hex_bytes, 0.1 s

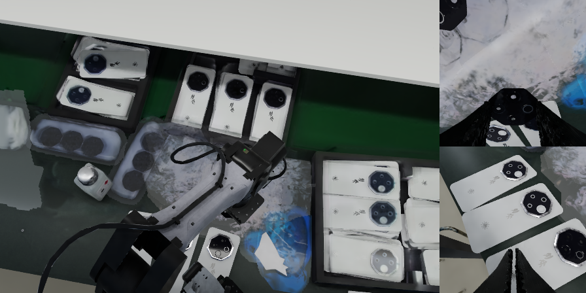R -45 886 50, -53 68 51, 69 0 73, 6. L 25 894 217, -8 100 -1, 73 5 -69, 47. Camera 951, 0 93 37, 100 0 0

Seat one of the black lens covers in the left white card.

800800800800800800F227B27BA7F87FB7FB7AE9E9
